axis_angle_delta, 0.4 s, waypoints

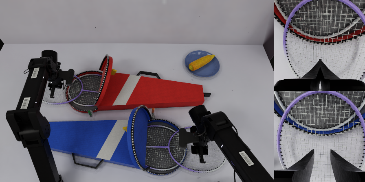R 191 -242 72, -1 1 -100, 100 -8 -1, 29. L 482 387 72, 26 13 -96, -96 8 -25, 0. Camera -41 -2 880, 52 1 -85, 1 -100 0

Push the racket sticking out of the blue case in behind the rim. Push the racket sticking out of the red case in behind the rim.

right position: -0.4 -9.2 0.1; rotation: 0.00 -0.02 1.00 0.4; gripper: 3.0
left position: 1.2 9.1 0.1; rotation: 0.36 -0.92 0.13 3.3
